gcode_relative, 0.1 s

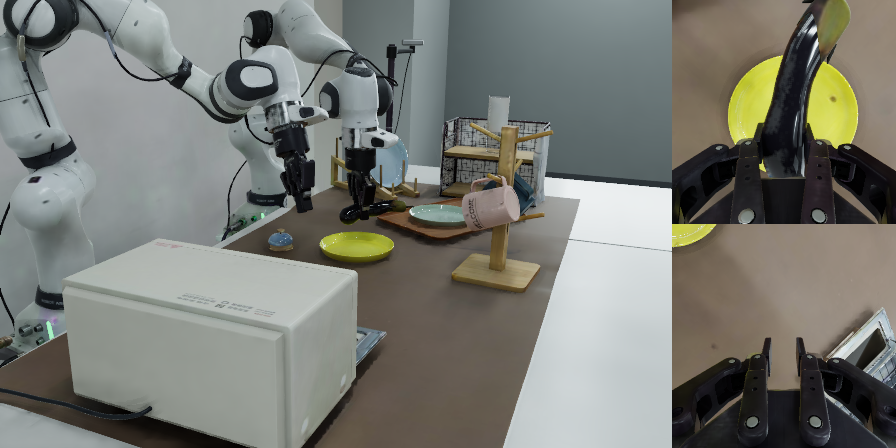R 413 -152 167, 32 -25 -91, 72 -56 41, 27. L 452 82 92, 2 3 -100, 66 -75 -1, 38. Camera 999 -1325 537, -38 87 -30, 92 40 0

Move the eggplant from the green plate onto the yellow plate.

T1 G91 G1 X0.0 Y0.0 Z0.0 A0.0 B0.0 C0.0 S26.5
T2 G91 G1 X-1.8 Y-3.4 Z-3.2 A0.0 B0.0 C0.1 S0.4
